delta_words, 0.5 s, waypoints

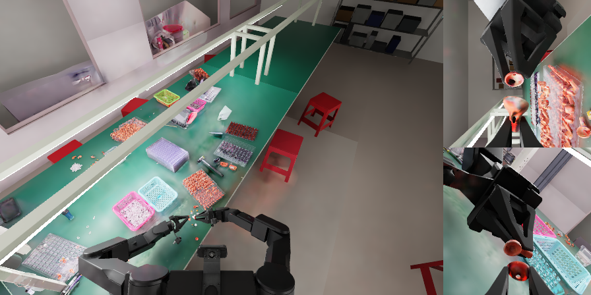R -125 1116 457, -99 -5 -14, -7 -64 76, 15. L -182 1115 455, 88 1 48, -2 100 3, 6. Camera 1215, 1 75 66, 100 -1 0

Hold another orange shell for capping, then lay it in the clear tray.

R down 3 near 3 tipnear 1 close 4 L right 4 up 2 away 3 tipright 1 close 6
